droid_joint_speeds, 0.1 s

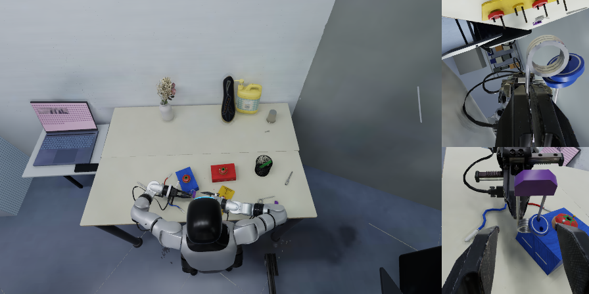R joints -40 -60 73 -34 29 -5 -7, 206 39 127, 36 92 -17, 90 -30 31, 40. L joints -62 64 -99 32 105 64 77, 229 104 101, -19 -93 -31, 91 -28 30, 3. Camera -195 -49 1213, 54 -1 -84, -5 -100 -1

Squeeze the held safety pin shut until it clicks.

[0.00, 0.00, 0.00, 0.00, 0.00, 0.00, 0.00, 0.51, -0.21, 0.40, -0.14, -0.36, -0.05, -0.67, -0.24, 1.00]
